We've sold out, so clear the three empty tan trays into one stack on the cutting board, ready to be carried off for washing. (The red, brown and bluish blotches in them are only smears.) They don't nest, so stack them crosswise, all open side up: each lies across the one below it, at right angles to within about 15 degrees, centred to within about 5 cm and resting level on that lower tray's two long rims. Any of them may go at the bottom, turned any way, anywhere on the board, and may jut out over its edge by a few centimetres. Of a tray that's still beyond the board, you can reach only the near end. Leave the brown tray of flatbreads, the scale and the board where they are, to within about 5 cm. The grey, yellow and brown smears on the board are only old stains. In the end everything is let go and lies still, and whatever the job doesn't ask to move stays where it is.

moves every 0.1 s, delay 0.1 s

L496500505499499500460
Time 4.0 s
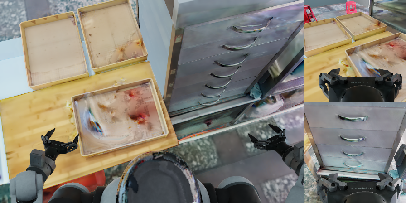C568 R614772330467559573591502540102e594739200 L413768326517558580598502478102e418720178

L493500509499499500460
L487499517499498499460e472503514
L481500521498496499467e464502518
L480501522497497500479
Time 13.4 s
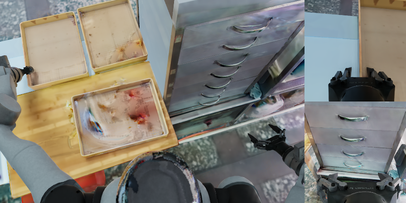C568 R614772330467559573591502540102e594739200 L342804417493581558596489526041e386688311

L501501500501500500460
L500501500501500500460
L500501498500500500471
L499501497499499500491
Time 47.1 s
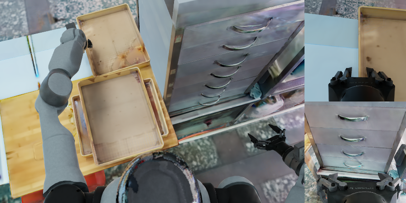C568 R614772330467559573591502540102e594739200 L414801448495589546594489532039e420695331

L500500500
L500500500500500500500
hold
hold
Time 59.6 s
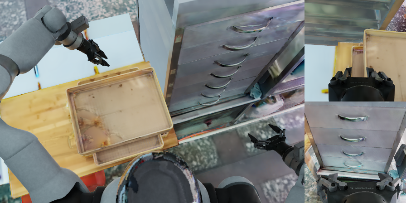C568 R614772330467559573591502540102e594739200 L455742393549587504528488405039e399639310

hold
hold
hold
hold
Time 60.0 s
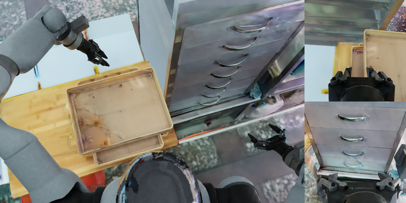C568 R614772330467559573591502540102e594739200 L455742393549587504528488405039e399639310

hold
hold
hold
hold
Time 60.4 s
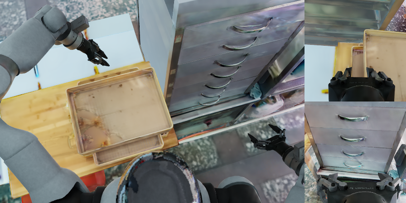C568 R614772330467559573591502540102e594739200 L455742393549587504528488405039e399639310

done
